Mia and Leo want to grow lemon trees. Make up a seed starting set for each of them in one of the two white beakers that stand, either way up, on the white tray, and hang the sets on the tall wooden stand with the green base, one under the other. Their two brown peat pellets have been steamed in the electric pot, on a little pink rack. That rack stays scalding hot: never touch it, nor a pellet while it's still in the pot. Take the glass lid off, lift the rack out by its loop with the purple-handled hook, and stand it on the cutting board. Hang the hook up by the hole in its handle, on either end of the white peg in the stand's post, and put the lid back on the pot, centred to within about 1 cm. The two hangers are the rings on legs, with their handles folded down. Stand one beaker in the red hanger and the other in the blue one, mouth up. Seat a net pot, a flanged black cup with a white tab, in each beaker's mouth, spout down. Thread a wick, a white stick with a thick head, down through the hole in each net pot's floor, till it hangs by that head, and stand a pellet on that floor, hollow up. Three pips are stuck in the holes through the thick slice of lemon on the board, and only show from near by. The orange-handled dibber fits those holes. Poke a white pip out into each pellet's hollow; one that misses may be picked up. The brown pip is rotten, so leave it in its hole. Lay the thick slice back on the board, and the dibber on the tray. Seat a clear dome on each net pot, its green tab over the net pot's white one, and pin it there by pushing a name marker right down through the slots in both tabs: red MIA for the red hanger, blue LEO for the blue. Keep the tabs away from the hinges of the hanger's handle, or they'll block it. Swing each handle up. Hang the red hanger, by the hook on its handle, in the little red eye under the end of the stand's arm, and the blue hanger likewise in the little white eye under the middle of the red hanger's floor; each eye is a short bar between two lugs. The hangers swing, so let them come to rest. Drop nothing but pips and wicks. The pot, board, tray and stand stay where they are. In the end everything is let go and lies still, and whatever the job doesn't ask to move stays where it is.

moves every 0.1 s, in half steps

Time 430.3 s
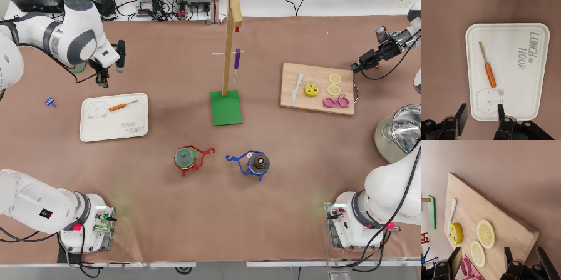C569 R659744432426565480563576516056e667647348 L390713396483599498510499400039e375595294

R526492502486528494500 L454494548504504494500
R528492504486528496500 L452496550502504492500
R530492504484530496500 L453498554502506490500
R532492506480534494500 L445498561502506490500
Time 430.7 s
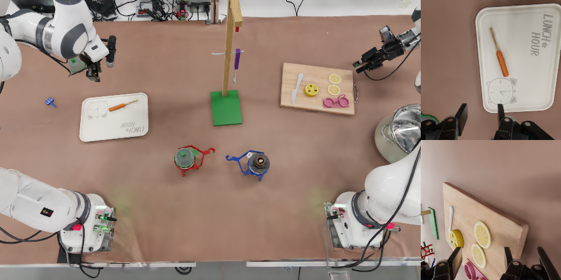C569 R662744433426565484565576502056e668647347 L380714404483599499505500400039e376596299

R528492504484528496500 L462496550502502488500
R528492506484528496500 L462498550502502488500
R530492508484530496500 L461500554502502486500
R536494510482534496500 L453502562504504484500
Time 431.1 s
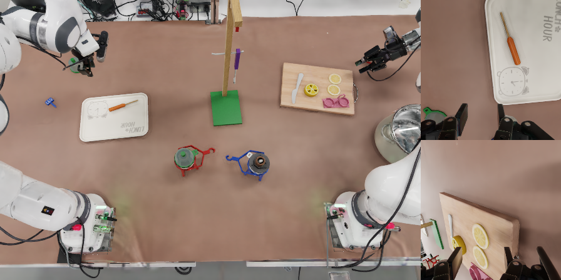C569 R665743434425565487566574487056e668647347 L371716411484599499500499400039e376598305

R530494508486528496500 L464498550504502486500
R532496508486528496500 L460500552504502486500
R532496510484530498500 L459502556504502486500
R536496512482534498500 L453502564504504486500
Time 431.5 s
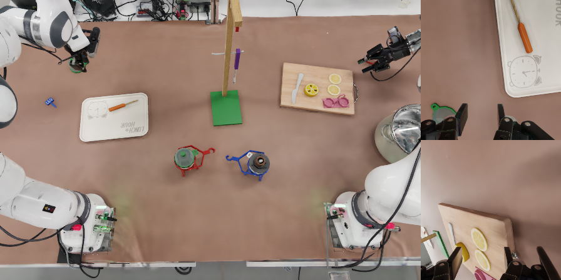C569 R668743435425565491565571474056e669647347 L363718418487599499496499400039e376601311

R532496510486528498500 L463500554504502488500
R534498510484528498500 L461502556504502488500
R534500510482530498500 L459504560504502486500
R536502512480534498500 L451506568504502484500
